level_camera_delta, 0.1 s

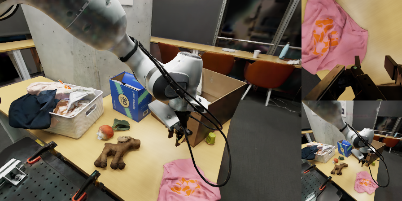R 121 458 443, -1 100 -1, -50 1 87, 45. Camera 635, 3 53 85, 100 -5 0

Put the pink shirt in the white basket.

R503574507501500500499
